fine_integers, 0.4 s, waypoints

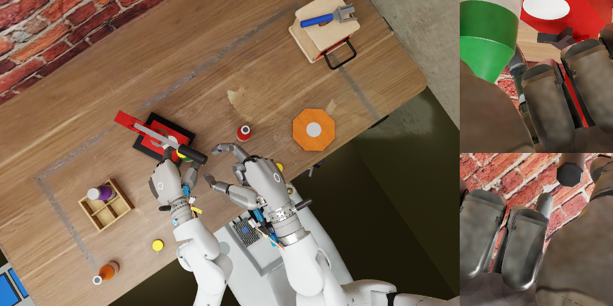R 484 5 340, 66 60 -46, -65 76 6, 42, tips -69 -135 233, -66 -187 234, -33 -144 134, -12 -146 130, 7 -153 122. L 563 55 120, 28 -48 -83, 86 51 -1, 41, tips -58 138 219, -58 192 221, -24 149 122, -4 151 119, 16 156 110. Camera 450 -7 979, 6 -5 -100, -55 -83 1
48414,467,33974,-6859,19699,4970,4168,-6885,-13550,23306,-6551,-18741,23392,-3322,-14359,13384,-1248,-14608,13019,681,-15279,12204,56307,5451,12007,12913,22603,-4036,4115,-5793,13833,21927,-5799,19201,22068,-2436,14854,12172,-356,15076,11853,1596,15617,11009

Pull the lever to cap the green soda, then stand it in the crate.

48422,497,33984,-6902,19695,4958,4398,-6839,-13656,23289,-6537,-18706,23386,-3322,-14360,13384,-1248,-14607,13020,681,-15279,12204,57794,6060,12068,12865,22564,-3955,2837,-5800,13820,21930,-5801,19206,22069,-2436,14854,12172,-356,15076,11853,1596,15617,11009
